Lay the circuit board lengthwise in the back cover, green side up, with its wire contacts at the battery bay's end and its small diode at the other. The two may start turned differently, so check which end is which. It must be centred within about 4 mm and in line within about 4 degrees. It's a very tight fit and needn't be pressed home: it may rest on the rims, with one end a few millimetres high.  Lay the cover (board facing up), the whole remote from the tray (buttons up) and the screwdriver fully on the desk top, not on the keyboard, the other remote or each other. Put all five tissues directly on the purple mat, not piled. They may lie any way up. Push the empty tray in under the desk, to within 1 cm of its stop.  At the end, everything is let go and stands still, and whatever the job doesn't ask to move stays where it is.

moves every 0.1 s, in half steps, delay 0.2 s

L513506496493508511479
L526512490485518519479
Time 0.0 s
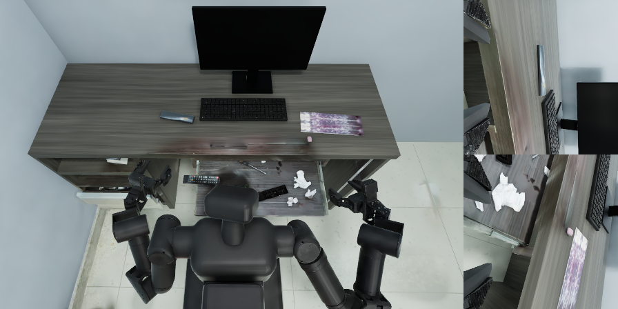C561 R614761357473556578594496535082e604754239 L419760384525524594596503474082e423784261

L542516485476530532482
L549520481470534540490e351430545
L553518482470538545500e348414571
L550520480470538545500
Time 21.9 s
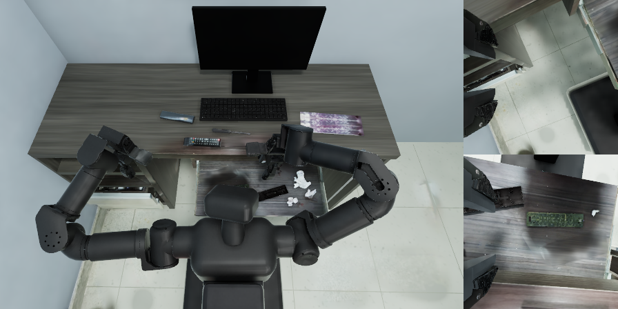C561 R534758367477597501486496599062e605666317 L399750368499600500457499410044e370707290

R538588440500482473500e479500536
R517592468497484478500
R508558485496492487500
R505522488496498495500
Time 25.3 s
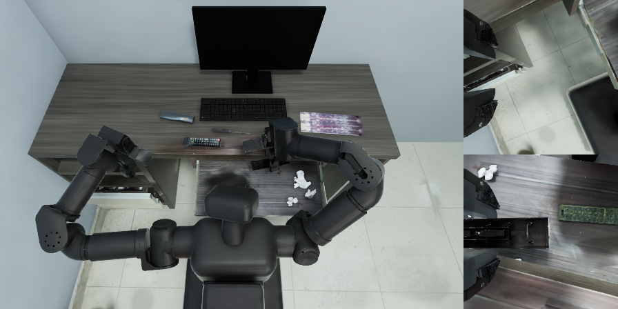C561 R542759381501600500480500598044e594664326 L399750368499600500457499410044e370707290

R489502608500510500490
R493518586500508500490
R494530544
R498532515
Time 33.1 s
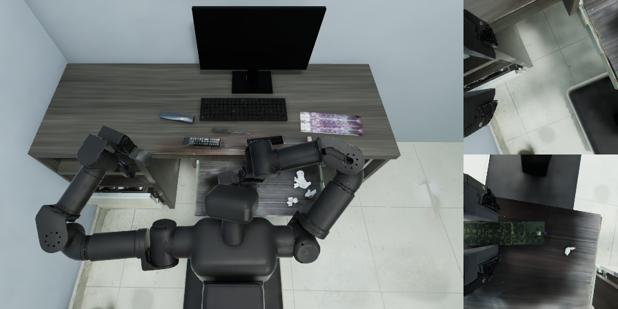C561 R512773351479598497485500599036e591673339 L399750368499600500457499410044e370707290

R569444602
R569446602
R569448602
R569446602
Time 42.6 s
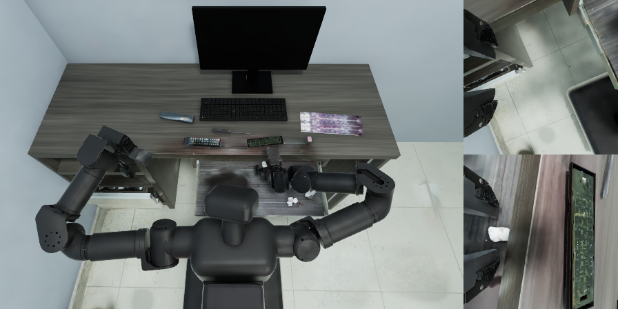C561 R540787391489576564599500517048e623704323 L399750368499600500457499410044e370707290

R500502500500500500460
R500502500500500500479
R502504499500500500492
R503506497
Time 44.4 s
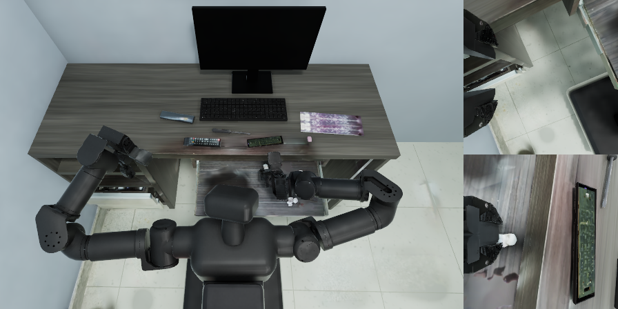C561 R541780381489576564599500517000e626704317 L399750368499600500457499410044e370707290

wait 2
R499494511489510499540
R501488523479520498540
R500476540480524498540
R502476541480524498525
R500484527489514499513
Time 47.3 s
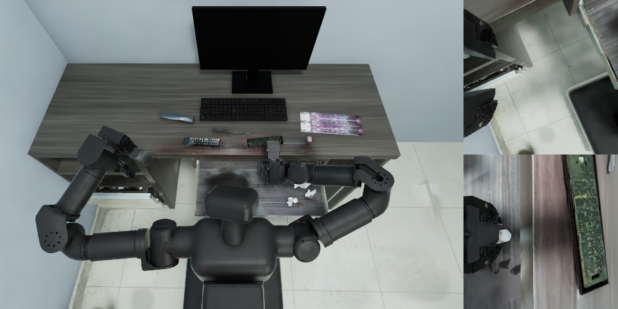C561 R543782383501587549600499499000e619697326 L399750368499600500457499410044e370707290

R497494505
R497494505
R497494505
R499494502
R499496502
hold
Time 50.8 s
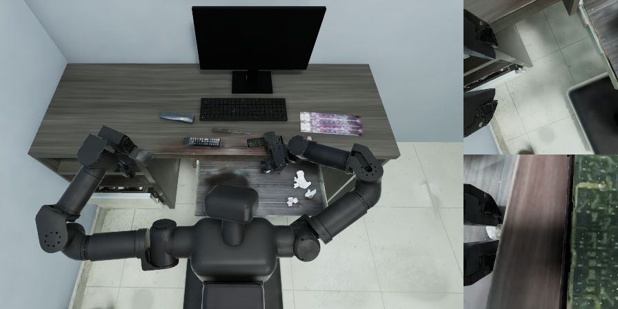C561 R545790384496598519598500521020e613696334 L399750368499600500457499410044e370707290

hold
R502502499500500500506
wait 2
R500504500
R500506500
R500506500
R500506500
R501506498
R501506498
R501506498
R501506498
R501506498
R501506498
R501506498
R501506498
R501506498
R501506498
R501506498
R500494494
R501480489
R499458482
R496442480
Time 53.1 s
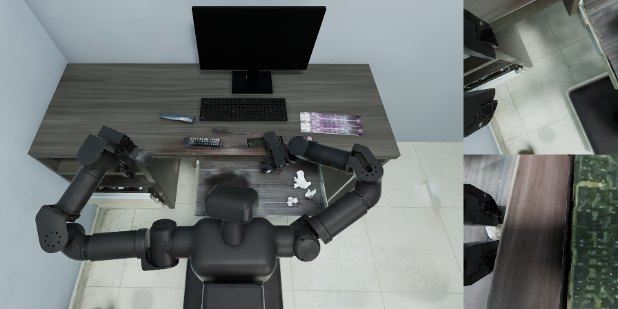C561 R546790384496598519598500521020e613696333 L399750368499600500457499410044e370707290

R495460489
R496482499
R496496501
R496496501
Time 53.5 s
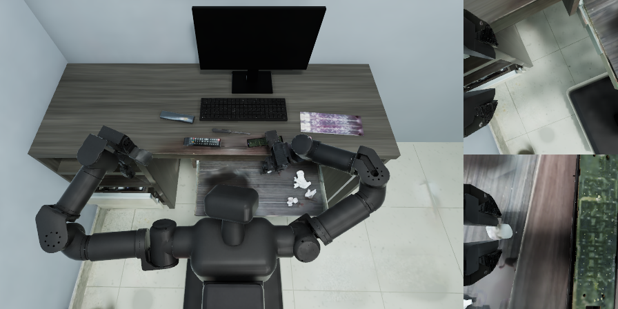C561 R546783381496598519598500520020e615693330 L399750368499600500457499410044e370707290

R496496501
R496496501
R496496501
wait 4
R500466500500496500500
R500432500500490500500
R503390511502484499500
R508368514501480498500
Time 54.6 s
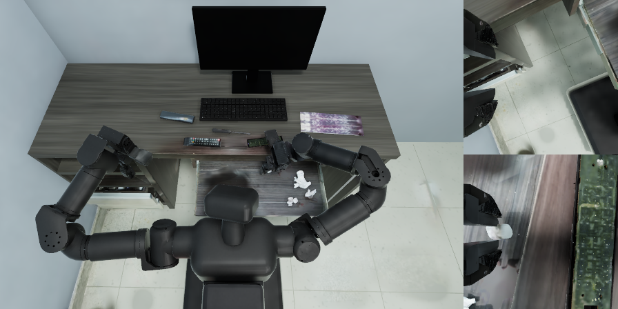C561 R545776380495598518597501524020e614691329 L399750368499600500457499410044e370707290

R537378547504476499500
R564402573504474499500
R584450591502480499500e469486528
R587486595501482502500e470514545
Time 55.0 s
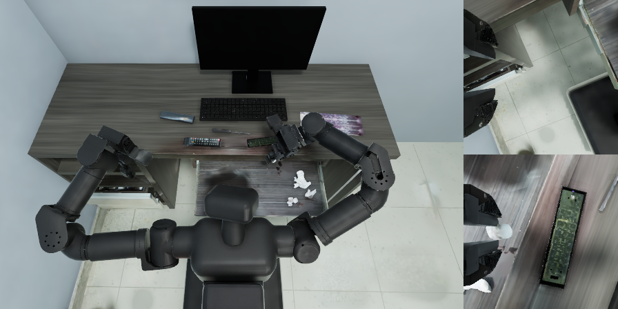C561 R550756384493598517592500539020e612685329 L399750368499600500457499410044e370707290

R572502570498488501500
R542504548499494502500
R528502537499494502500
R533500534500492500500
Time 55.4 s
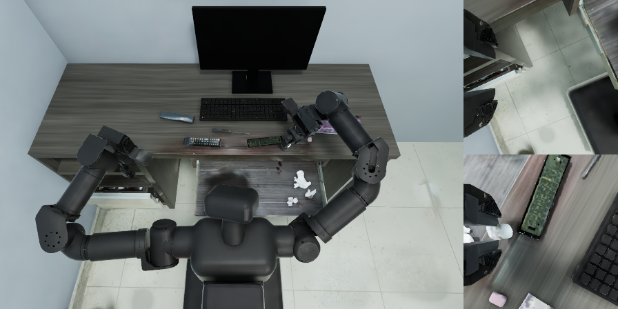C561 R565752400491598517587500549020e607685335 L399750368499600500457499410044e370707290

R537502533499492498500
R535504533499492498500
R537506539500490500500
R540510542498490501500
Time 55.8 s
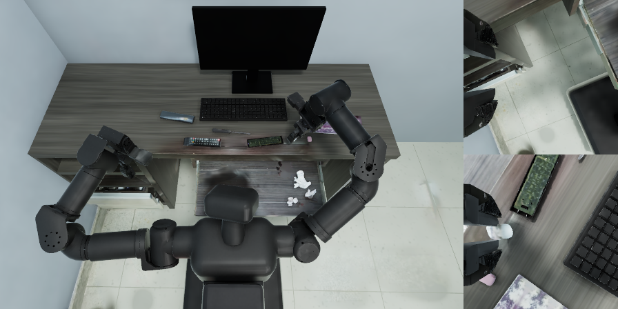C561 R574752409490598517584499554020e604683336 L399750368499600500457499410044e370707290

R555512556498486501500e479482506
R576514571498484499500e469484516
R593524572498488494500
R585536566499490496500
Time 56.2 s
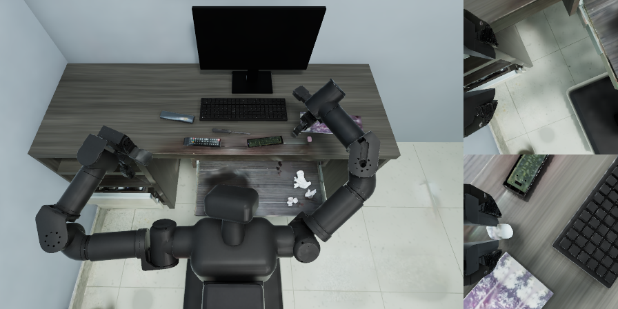C561 R581753419486598515578501562020e602683338 L399750368499600500457499410044e370707290

R547546536
R522544510
R500526500500500500515
R500510500500500500515
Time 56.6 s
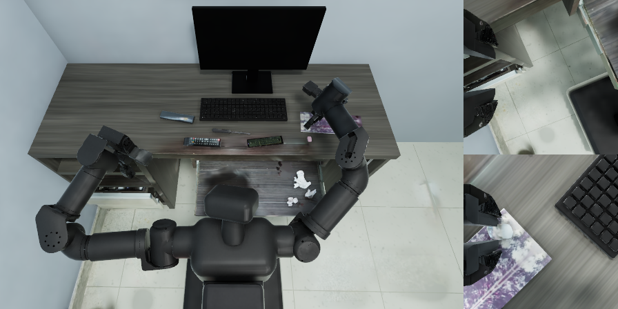C561 R594760430487598514574500567020e599686343 L399750368499600500457499410044e370707290

R500502500500500500512
R502502499500500500505
hold
hold
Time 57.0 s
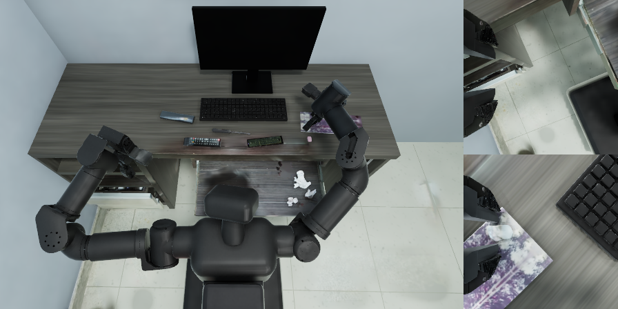C561 R594761429487598515574500567034e599687343 L399750368499600500457499410044e370707290

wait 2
R497474490500502500540
R496448480498504499540
R485452431495514497535
R478478386493524496517
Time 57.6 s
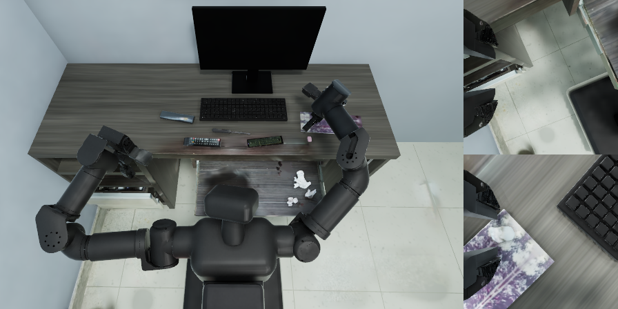C561 R594757427487598514575501566060e601685340 L399750368499600500457499410044e370707290

R471488369491522499506
R470486382493518498500
R476486407495514497500
R484488426497512497500
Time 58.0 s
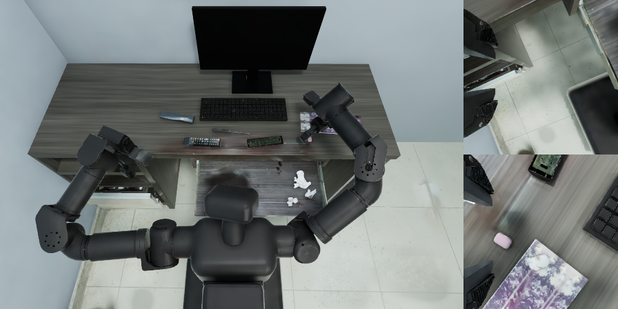C561 R590755407491599510585502553077e607681332 L399750368499600500457499410044e370707290

R494490433496514495500
R497494428496516495500
R495508416494520495500
R494522406493524496500e490436426
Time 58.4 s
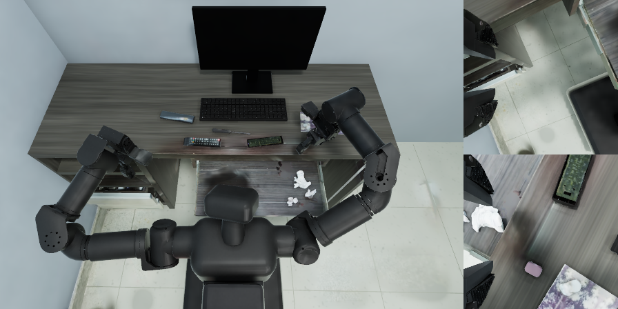C561 R585753390493599508589503545077e610676323 L399750368499600500457499410044e370707290

R500570418491530492500e482444447
R503608434490534488500
R507614456487526491500
R508594479490518495500
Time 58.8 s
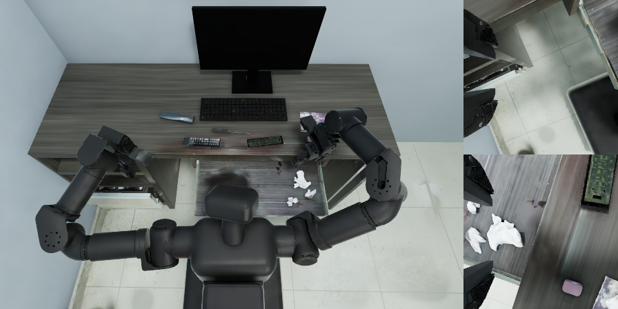C561 R582765374498600504597501525077e609668314 L399750368499600500457499410044e370707290

R505552494495510497500
R502518493
hold
hold
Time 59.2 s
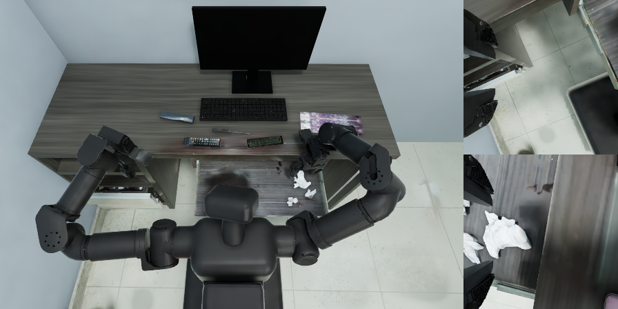C561 R582777372500600500599500517077e608669316 L399750368499600500457499410044e370707290

hold
R499520502502500499505
R497540505502500499505
R498558499498500501505
R497562497
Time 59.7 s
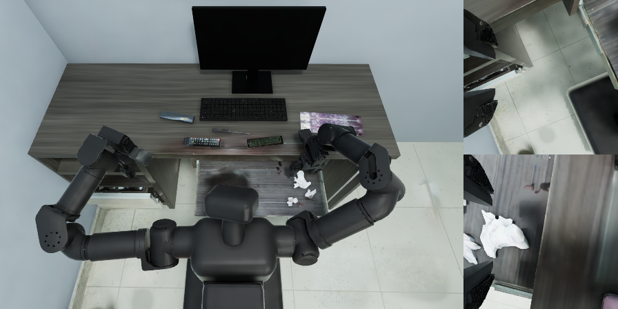C561 R582781373501600501599499517079e608670318 L399750368499600500457499410044e370707290

R498550494
R498536494
R499518498501500502460
R498506499501500502460
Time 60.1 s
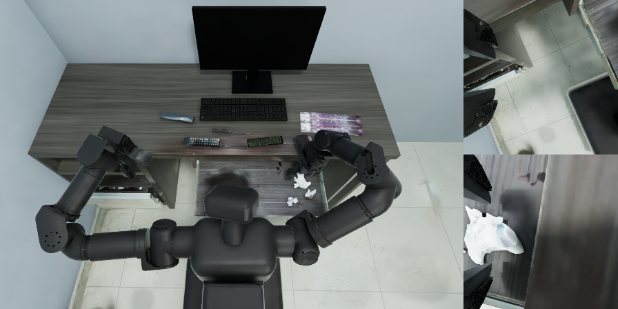C561 R582790372500600500599499517082e610674321 L399750368499600500457499410044e370707290

R498500501500500500460
R500500500500500500460
R500500500500500500460
R500500500500500500460
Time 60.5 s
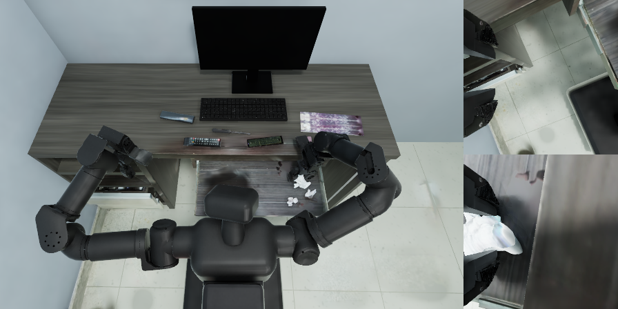C561 R582791372500600500599500517050e610675321 L399750368499600500457499410044e370707290

R502482499500500500460
R502462499500500500460
R501448502500500500460
R501448504
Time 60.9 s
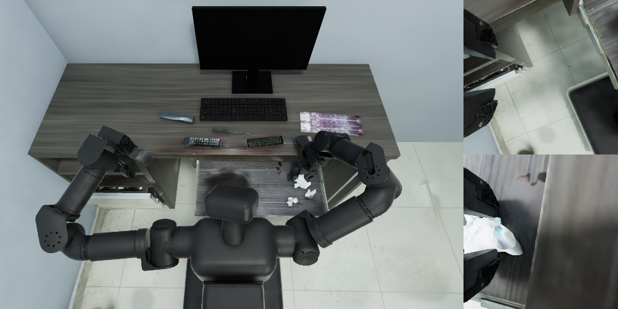C561 R582789372500600500599500517045e610674321 L399750368499600500457499410044e370707290

R502468501
R502488501
hold
hold
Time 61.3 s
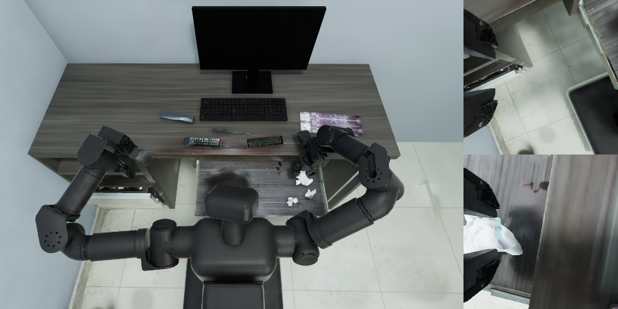C561 R582781372500600501599500517045e609670318 L399750368499600500457499410044e370707290

hold
R499468498500488500490
R500434500500476500490
R500394513502462499490
R500372515502452499490
R502388529504456501490
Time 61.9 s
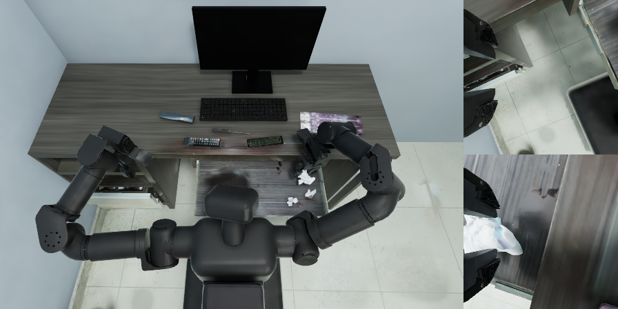C561 R583770371501600498595500533044e609670317 L399750368499600500457499410044e370707290

R503418537503462503490
R505452536501470504490e500510515
R500468535501476504490
R508482533500476500490
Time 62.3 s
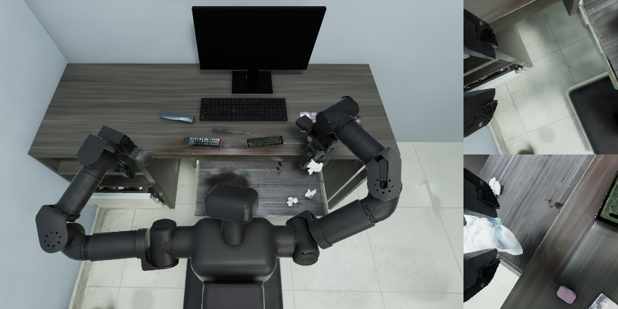C561 R586752378500600500582500557044e610671318 L399750368499600500457499410044e370707290

R509490537498476501490
R521500561498468501490e477478507
R538506585498462501490e470480518
R559506603499458498490
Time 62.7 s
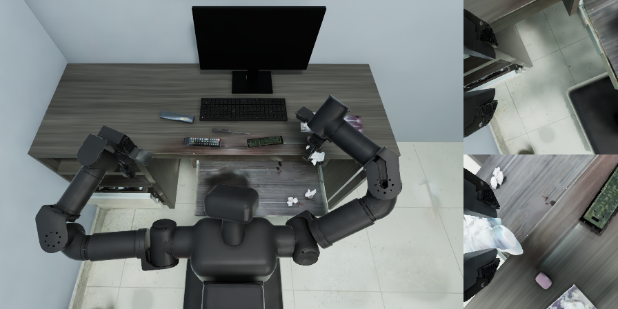C561 R587749386500600501572500570044e609672320 L399750368499600500457499410044e370707290

R562510615500456500490
R558514616498456501490
R560514615498458499490
R554512607499460498490
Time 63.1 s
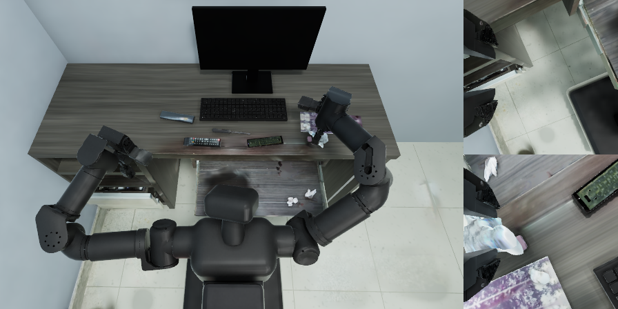C561 R597750407499600501546499589044e604673327 L399750368499600500457499410044e370707290

R547510601500464500490
R539510580501472502490
R534512565502480499490
R524534543502488499490
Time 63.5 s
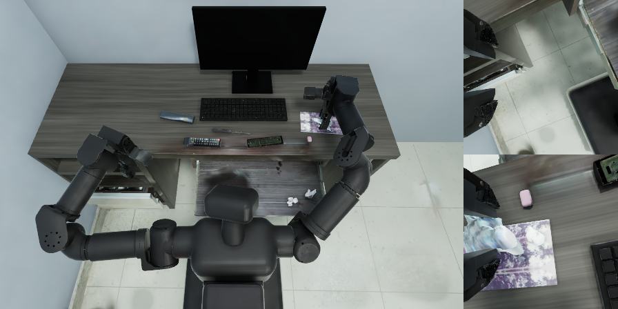C561 R607752429500600500516501599044e597686343 L399750368499600500457499410044e370707290

R513558529502492499490
R507558510
R501544504
R500522500498500501516
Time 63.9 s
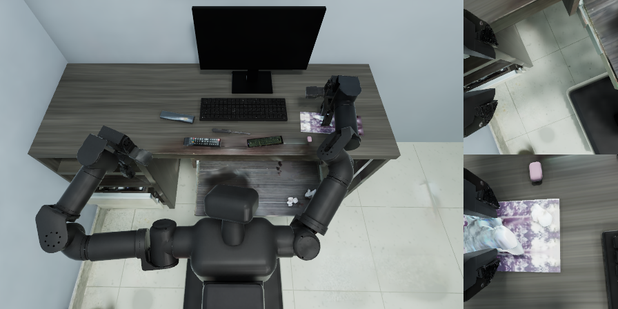C561 R611759435500600501509499600044e592697351 L399750368499600500457499410044e370707290

R501510498498500501516
R501506498500500500514
R500502500500500500507
hold
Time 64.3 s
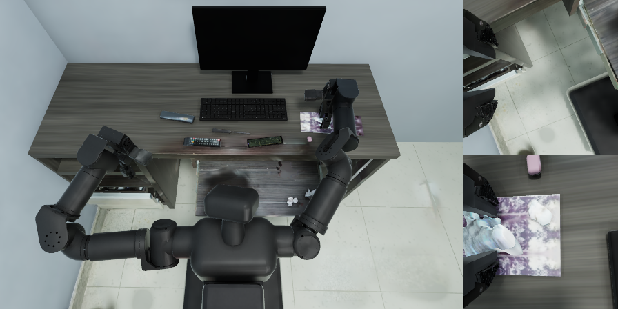C561 R611763436500600500509500600057e591699352 L399750368499600500457499410044e370707290

hold
hold
hold
hold
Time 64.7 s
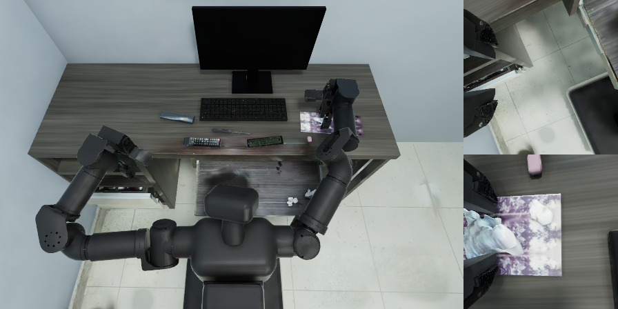C561 R611763436500600500509500600058e592699352 L399750368499600500457499410044e370707290

hold
R499476496500500500513
R498450492500500500513
R494456473501500498510
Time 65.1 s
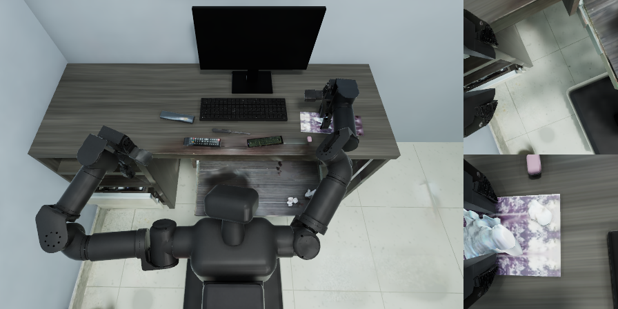C561 R611762435500600499509501600060e593697350 L399750368499600500457499410044e370707290

R492478452501500496505
R479492423499496496500
R473494412498496494500
R469494392498496492500
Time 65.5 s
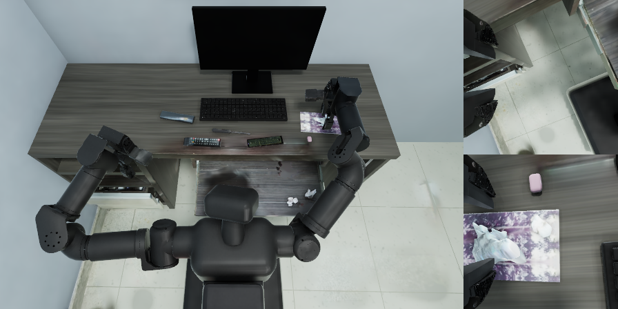C561 R609756427502600501509499600071e600686341 L399750368499600500457499410044e370707290

R466494381498496492500
R462492369498494492500
R462492367500494492500
R461494365500494492500e547494400
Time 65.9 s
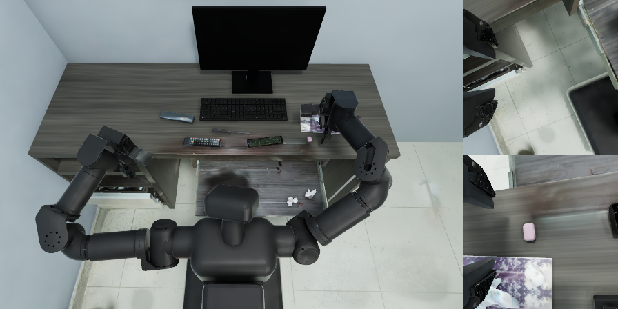C561 R604755408507600500508500600071e609677325 L399750368499600500457499410044e370707290

R463494365499496490500e545506407
R461494365500496492500
R462494367500494492500
R465512371499494490500
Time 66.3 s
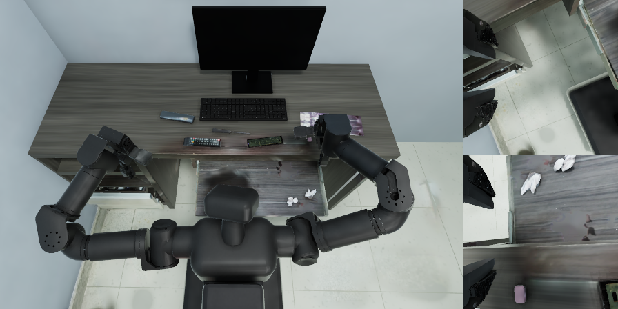C561 R597754381513599500506500600071e617675306 L399750368499600500457499410044e370707290

R465530373499496490500
R476574407498496488500
R484608442500494487500
R491608465495494491500
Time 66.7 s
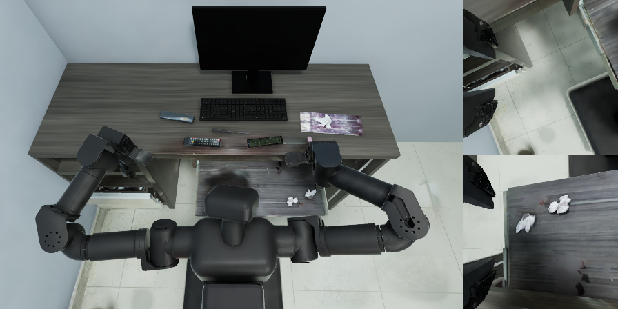C561 R590760356521598501503498600071e621677296 L399750368499600500457499410044e370707290

R496590480494496494500
R500550494
R497518490
hold
